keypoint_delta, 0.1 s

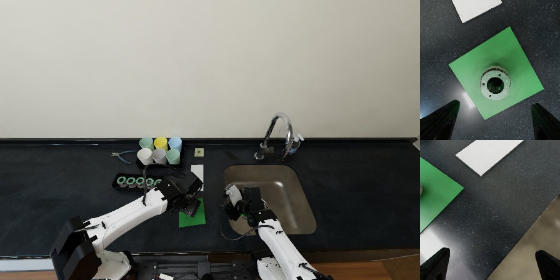R 97 765 292, -51 72 47, 68 1 73, 74. L -77 730 268, 13 96 24, 88 0 -47, 67. Camera 849, 2 75 66, 100 -2 0

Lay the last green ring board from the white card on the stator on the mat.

R500500500500500500500500500 L501500501506499498498500504
